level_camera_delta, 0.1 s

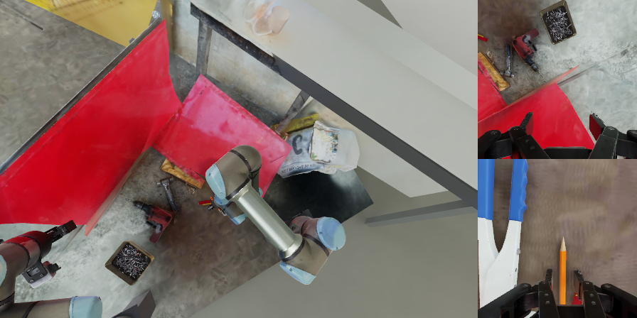R 159 1403 168, 0 100 0, -81 0 -59, 32. L -385 786 -2, -13 96 25, -84 2 -54, 77. Camera 1422, 20 93 32, 98 -21 0

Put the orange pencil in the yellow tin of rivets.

R501504500500500500499 L500500500500500500501
